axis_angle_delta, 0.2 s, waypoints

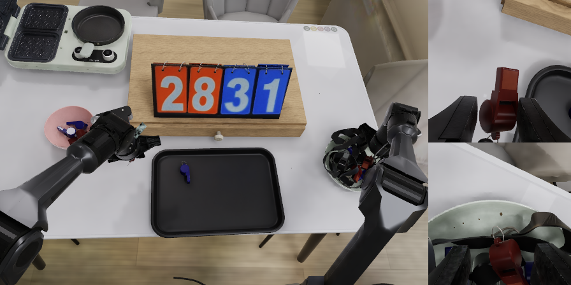R 380 -569 41, 0 -20 -98, -91 -40 9, 52. L 366 105 110, 28 -1 -96, 20 -98 7, 29. Camera -9 -8 869, 47 -11 -88, -6 -99 10

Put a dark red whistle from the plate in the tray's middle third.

right position: -0.1 -0.4 -0.6; rotation: -0.13 -0.71 -0.69 0.2; gripper: 5.2
left position: -4.9 -7.1 -0.7; rotation: -0.36 0.90 -0.23 8.3; gripper: 0.0
